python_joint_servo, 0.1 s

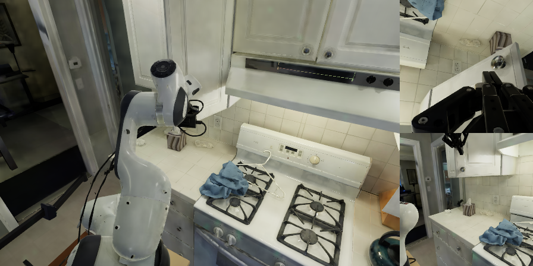R joints 43 -77 -27 -133 -33 103 2, 346 -86 575, 64 20 -74, -31 95 -1, 0. Camera -342 -504 980, 76 39 -52, 46 -89 0
arm.servo_j([0.748, -1.344, -0.474, -2.323, -0.576, 1.802, 0.043])
arm.gripper.move(0.000)

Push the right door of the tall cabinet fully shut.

arm.servo_j([0.827, -1.386, -0.597, -2.357, -0.599, 1.856, -0.080])
